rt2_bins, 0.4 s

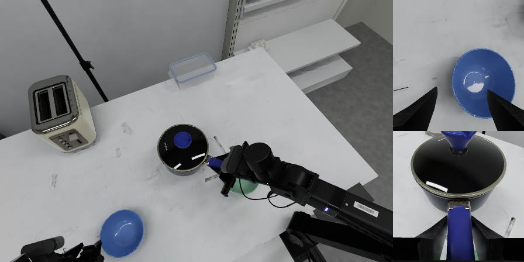R 289 -139 127, 65 47 -59, 59 -81 0, 32. L 237 267 130, 45 -35 -82, -26 -93 25, 58. Camera 118 16 763, 42 -21 -88, -45 -90 0

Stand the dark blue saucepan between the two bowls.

0 108 178 112 134 138 124 255 148 70 147 137 113 88 12
